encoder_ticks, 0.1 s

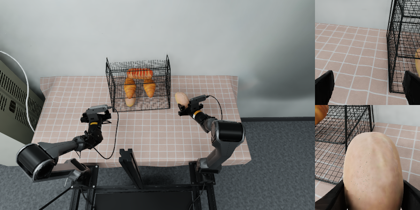R joints -5 93 -22 -40 -42 22, 354 -228 97, 80 37 -48, 37 -92 -8, 55. L joints -38 75 -17 -66 -46 34, 303 239 146, 91 12 -40, 14 -99 1, 80. Camera -172 -42 1003, 50 -3 -87, -3 -100 2
1986,3101,1794,1595,1570,2302,55,1616,2902,1858,1301,1523,2431,80

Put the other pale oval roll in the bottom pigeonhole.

2093,3065,1866,1770,1558,2221,14,1676,2820,1907,1353,1558,2444,80
